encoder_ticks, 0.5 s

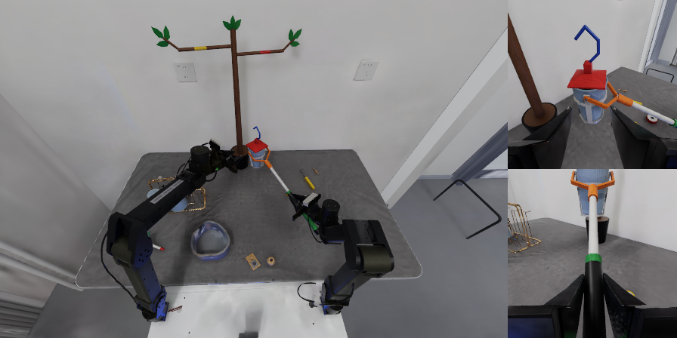R joints -4 89 24 55 -41 -8, 381 -222 143, 78 60 -18, 61 -80 1, 20. L joints -23 102 86 4 21 5, 490 25 310, 69 -69 -23, -71 -71 0, 44. Camera -125 -22 880, 68 -3 -73, -4 -100 1
1999,3059,2321,2674,1586,1953,20,1785,3206,3025,2089,2288,2109,44

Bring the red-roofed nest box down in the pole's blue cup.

1936,3078,2295,2560,1468,1820,0,1767,3274,2994,2099,2277,2145,43
